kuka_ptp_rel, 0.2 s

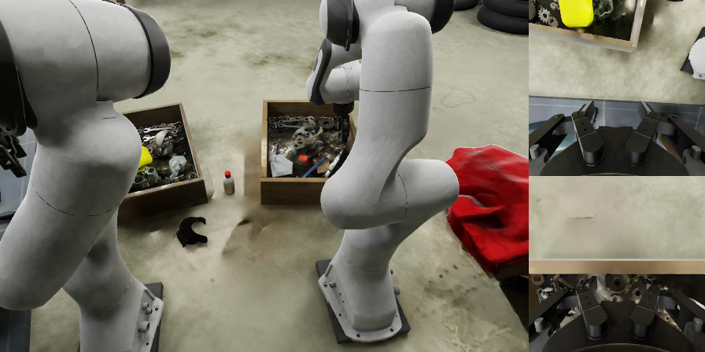R joints 5 24 -17 -127 -5 150 47, 537 -427 72, -2 -16 -99, -99 16 0, 65. L joints 69 -36 -32 -154 -21 120 78, 292 503 273, 0 0 -100, -94 -34 -1, 70. Camera -356 -4 794, 70 -10 -71, -14 -99 0

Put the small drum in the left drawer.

R: PTP_REL {A1 -0.03, A2 -0.07, A3 0.04, A4 0.01, A5 0.07, A6 -0.24, A7 -0.04}
R: GRIP(25.2)
L: GRIP(69.7)
